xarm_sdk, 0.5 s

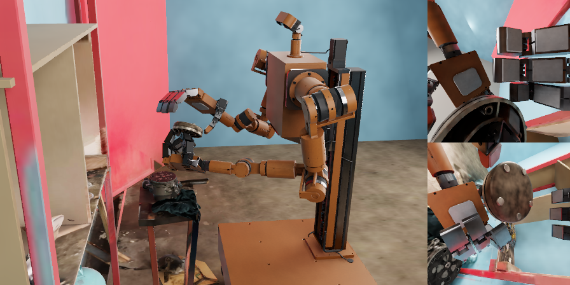R 413 65 368, 19 61 -77, -98 21 -7, 114, tips -129 -32 146, -226 -161 109, -202 -193 107, -175 -220 93. L 469 25 337, -29 -45 85, 35 -87 -34, 0, tips -140 70 117, -118 88 111, -67 85 94, -46 110 85. Camera 509 1779 923, -9 -93 -34, -100 10 0
right.set_servo_cartesian([413.2, 65.2, 368.3, -174.7, 39.4, -98.7])
right.set_gripper_position(850)
right.move_thumb(-128.9, -31.7, 146.4)
right.move_index(-225.8, -161.3, 108.8)
right.move_middle(-202.1, -193.2, 106.6)
right.move_ring(-175.4, -219.8, 93.0)
left.set_servo_cartesian([468.5, 25.1, 336.8, -22.1, 24.1, -167.8])
left.set_gripper_position(0)
left.move_thumb(-139.6, 69.9, 116.7)
left.move_index(-117.7, 88.4, 110.7)
left.move_middle(-67.3, 84.9, 93.8)
left.move_ring(-46.3, 109.9, 84.7)

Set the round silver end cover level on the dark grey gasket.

right.set_servo_cartesian([417.5, 73.2, 358.4, -174.4, 38.2, -99.2])
right.move_thumb(-129.0, -32.4, 146.0)
right.move_index(-225.6, -161.2, 108.9)
right.move_middle(-201.9, -193.1, 106.7)
right.move_ring(-175.2, -219.7, 93.1)
left.set_servo_cartesian([468.5, 25.3, 336.8, -22.1, 24.0, -167.8])
left.move_thumb(-140.0, 70.3, 116.0)
left.move_index(-118.1, 88.9, 111.2)
left.move_middle(-67.4, 85.0, 93.9)
left.move_ring(-45.7, 109.1, 83.9)
